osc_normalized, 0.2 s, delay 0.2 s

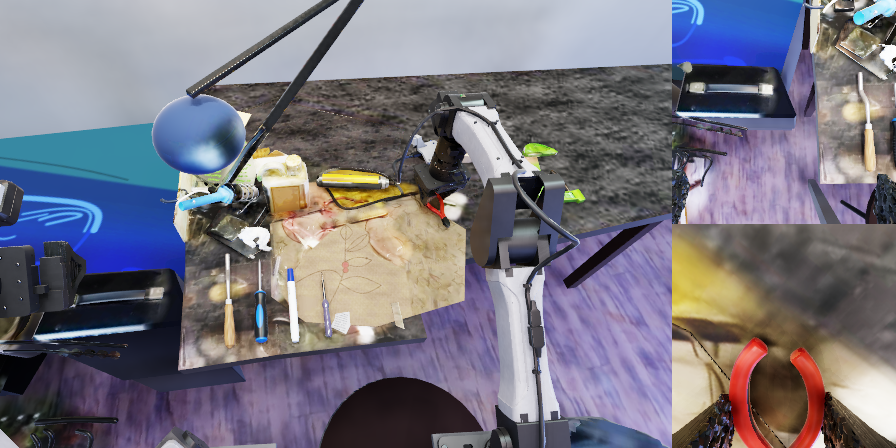R 504 -212 16, 0 2 -100, 29 -96 -2, 44. L 208 365 313, 58 6 -82, 5 -100 -4, 94. Camera -1 32 709, 54 -3 -84, -5 -100 0

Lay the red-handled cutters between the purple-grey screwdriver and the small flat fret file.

[-0.014, 0.019, 0.069, -0.025, -0.031, 0.188, 0.19, 0.000, 0.000, 0.000, 0.000, 0.000, 0.000, -1.00]
